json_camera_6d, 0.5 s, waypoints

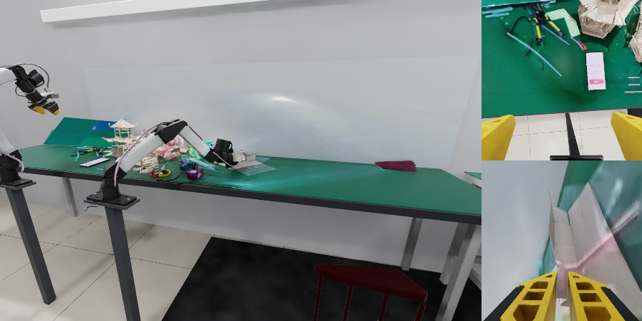R -23 -10 1315, 49 2 87, 18 98 -13, 8. L -1094 -274 1256, 12 68 73, 96 11 -26, 94. Camera 429, 0 -96 -29
{"right": {"position": [-0.023, -0.010, 1.315], "rotation": [0.854, -0.220, -0.472, 0.181, 0.975, -0.127], "gripper": 0.008}, "left": {"position": [-1.094, -0.274, 1.256], "rotation": [0.261, -0.728, 0.634, 0.958, 0.113, -0.264], "gripper": 0.094}}

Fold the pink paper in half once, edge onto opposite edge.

{"right": {"position": [-0.015, 0.006, 1.300], "rotation": [0.713, -0.623, -0.323, 0.418, 0.747, -0.517], "gripper": 0.000}, "left": {"position": [-1.094, -0.274, 1.256], "rotation": [0.261, -0.728, 0.634, 0.958, 0.113, -0.264], "gripper": 0.094}}
